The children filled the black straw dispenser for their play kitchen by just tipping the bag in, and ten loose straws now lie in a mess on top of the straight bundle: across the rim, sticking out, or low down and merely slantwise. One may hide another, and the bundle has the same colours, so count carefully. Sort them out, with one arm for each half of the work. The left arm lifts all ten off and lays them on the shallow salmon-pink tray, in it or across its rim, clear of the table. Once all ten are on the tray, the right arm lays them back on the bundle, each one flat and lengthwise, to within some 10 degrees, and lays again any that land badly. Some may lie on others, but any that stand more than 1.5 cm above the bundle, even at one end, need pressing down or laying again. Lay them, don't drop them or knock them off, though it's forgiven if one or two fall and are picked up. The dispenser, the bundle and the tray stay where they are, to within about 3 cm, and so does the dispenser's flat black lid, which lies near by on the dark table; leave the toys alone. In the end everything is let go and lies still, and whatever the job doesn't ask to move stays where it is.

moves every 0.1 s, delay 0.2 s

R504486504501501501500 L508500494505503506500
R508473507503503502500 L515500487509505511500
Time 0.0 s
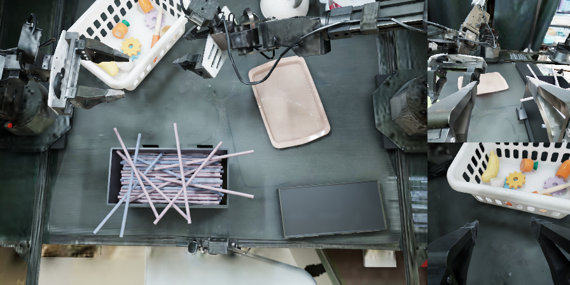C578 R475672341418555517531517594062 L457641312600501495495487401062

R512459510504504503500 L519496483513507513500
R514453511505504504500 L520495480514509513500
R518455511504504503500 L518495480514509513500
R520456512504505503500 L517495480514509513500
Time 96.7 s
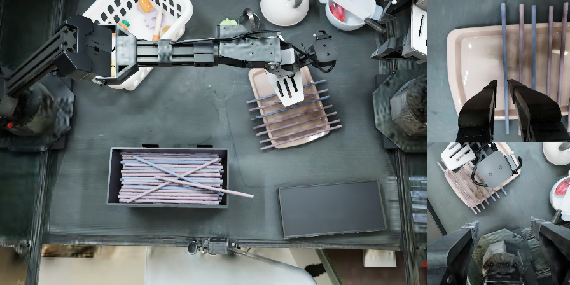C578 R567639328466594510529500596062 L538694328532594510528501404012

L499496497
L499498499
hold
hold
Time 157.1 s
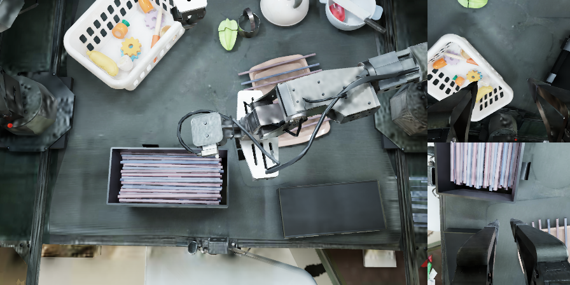C578 R510662284471595488486508599012 L482639342500600500526500403061

R526524513501497499500
R529526517502497500500
R520521512
R517526510501497499500
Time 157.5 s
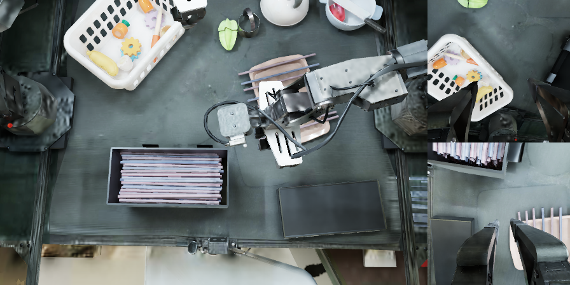C578 R519666289469595489482506598012 L482639342500600500526500403061

R519534510501496499500
R522540512502497499500
R515530508
R514532508501497499500
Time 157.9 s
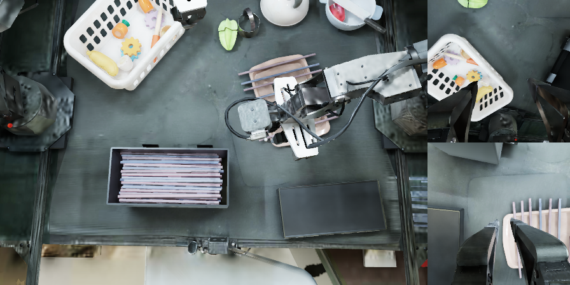C578 R526674293468594489479505598012 L482639342500600500526500403061

R515537509502496499500
R517541510502497499500
R514533507
R514527507501498498500
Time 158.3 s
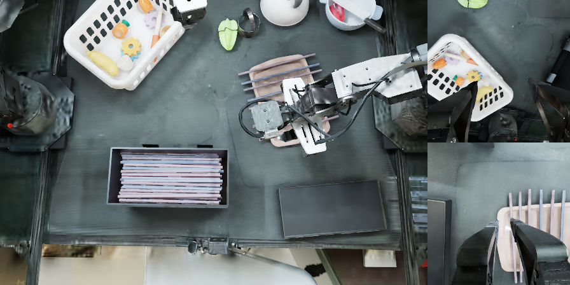C578 R531683296467594489475502597012 L482639342500600500526500403061

R515523508
R515522508501498498500
R513520507
R512518505
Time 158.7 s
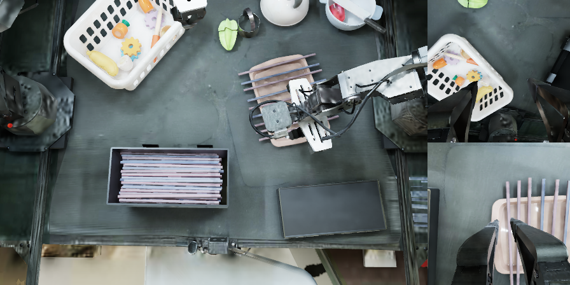C578 R535689299466593489473501596012 L482639342500600500526500403061

R510516504
R510515503500499497500
R509515503
R509515503501499497500
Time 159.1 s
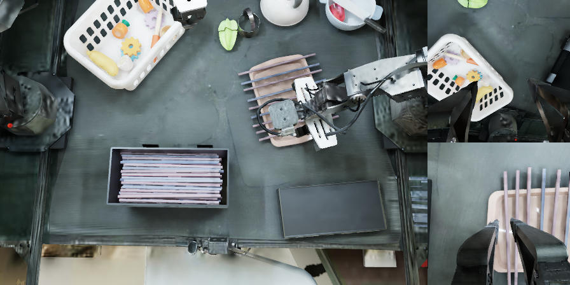C578 R538691300465593489472501596012 L482639342500600500526500403061

R509515504501499497500
R507512503501499497500
R506511501500500497500
R504510500500500497500
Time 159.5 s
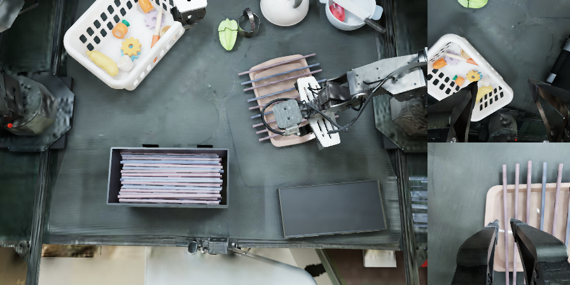C578 R539693301465593489471500596012 L482639342500600500526500403061

R504510500500500497500
R504510500500499496500
R504510500500499496500
R503509500500500497500
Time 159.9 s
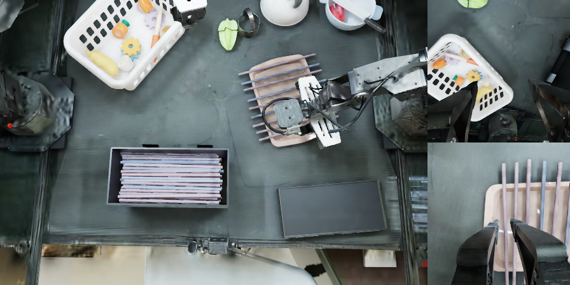C578 R539693301464593489471500596012 L482639342500600500526500403061

R503506500
R501503500
hold
hold
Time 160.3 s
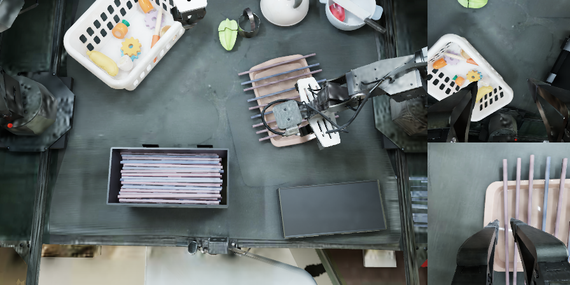C578 R540695301467594489471501596012 L482639342500600500526500403061

hold
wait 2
R500512501
R499524502
R500523503
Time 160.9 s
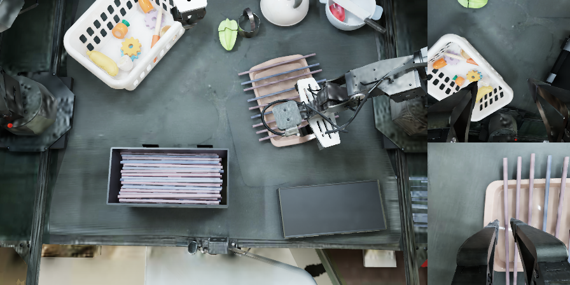C578 R540697301467594489471501596012 L482639342500600500526500403061

R500518502
R500509501
R500503500
hold
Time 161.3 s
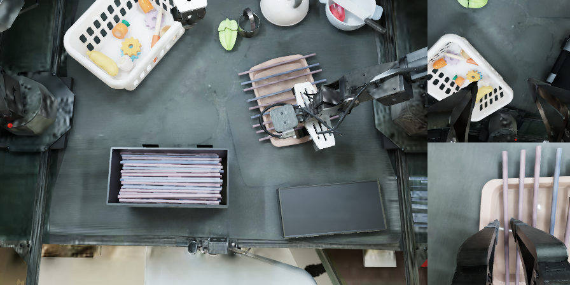C578 R540704302467594489471501596012 L482639342500600500526500403061

R501499500
hold
R500498500
R501499500500500500487
R500498500500500500487
R500492500
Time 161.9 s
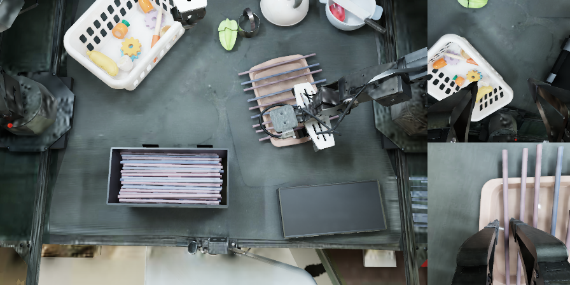C578 R540704302467594489471501596004 L482639342500600500526500403061

R500486501
R498464500
R495445500
R494456500
